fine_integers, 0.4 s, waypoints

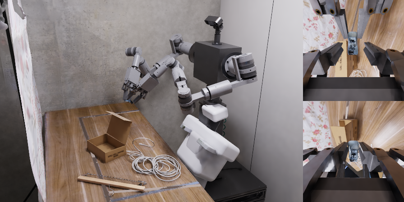R 575 -15 272, 40 49 -77, -77 -28 -58, 25. L 556 23 277, 63 -29 -72, -77 -27 -57, 52. Camera 1024 1677 891, -32 -88 -34, -94 34 0
57510,-1522,27178,-20816,13062,-1091,2543,55564,2306,27699,-20986,17589,-10752,5191

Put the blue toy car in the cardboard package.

57386,-1644,27028,-20744,13181,-1056,1416,55963,2341,27287,-21038,17478,-10724,1366
